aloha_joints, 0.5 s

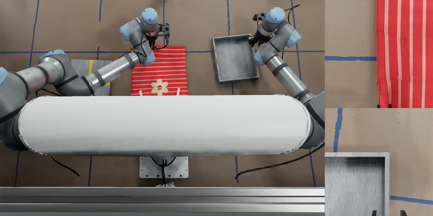R joints 63 -73 82 -74 128 31, 595 -529 92, 0 0 -100, 10 -100 0, 36. L joints -41 -149 -60 -99 -117 29, 607 61 78, 0 0 -100, -100 -3 0, 12. Camera -155 -6 1602, 25 1 -97, -1 -100 -1
[-0.723, -2.605, -1.043, -1.728, -2.043, 0.503, 0.13, 1.099, -1.267, 1.439, -1.286, 2.237, 0.541, 0.41]

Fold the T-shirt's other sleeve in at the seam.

[-0.724, -2.640, -0.925, -1.812, -2.044, 0.504, 0.00, 1.099, -1.267, 1.439, -1.286, 2.237, 0.541, 0.40]
